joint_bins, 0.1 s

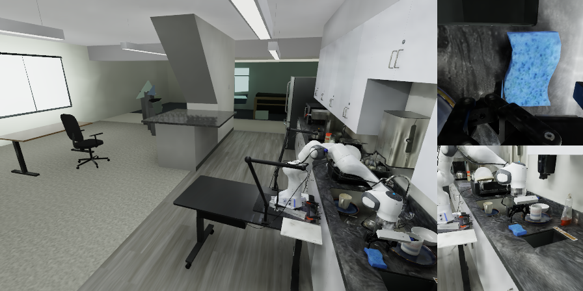R joints -48 33 -1 -92 1 124 -145, 455 -516 212, -1 1 -100, -100 -8 1, 84. Camera -16 -1718 1137, -34 88 -32, 93 36 0

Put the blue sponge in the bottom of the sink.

128 132 128 127 128 132 128 246
